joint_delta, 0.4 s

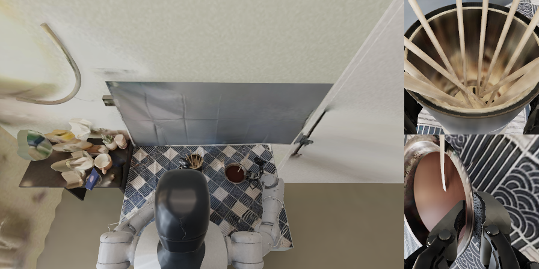R joints -64 -56 93 -62 -22 -13 64, 508 -381 59, 54 49 -68, -6 -79 -61, 7. L joints 65 -77 -46 -85 69 5 -9, 525 -35 164, 80 -56 -21, -58 -82 0, 113. Camera -105 -49 1424, 56 -3 -82, -1 -100 3

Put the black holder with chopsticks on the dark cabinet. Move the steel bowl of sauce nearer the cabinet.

R481466484438477560478493 L520547463438483516470459
